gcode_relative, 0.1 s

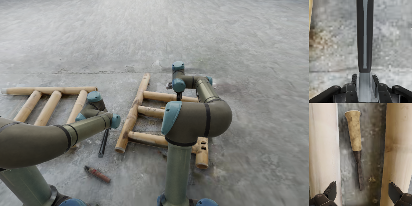R 697 -249 112, -3 -14 -99, 98 -20 0, 88. L 519 276 42, 0 0 -100, 1 100 0, 29. Camera -55 -69 935, 67 1 -75, 0 -100 -1

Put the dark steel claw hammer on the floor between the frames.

T2 G91 G1 X0.1 Y0.0 Z-6.0 A0.0 B0.0 C0.0 S0.2
